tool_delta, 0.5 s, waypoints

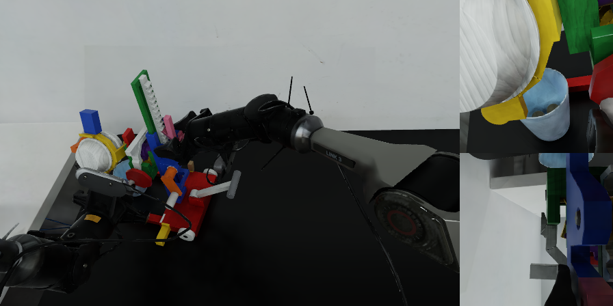R -144 406 414, -88 42 24, -27 -1 -96, 56. L -240 489 359, 8 42 90, 94 26 -21, 12. Camera 635, -3 73 68, 100 4 0

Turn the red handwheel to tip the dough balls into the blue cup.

R522504509498504501459 L492526501496496502493
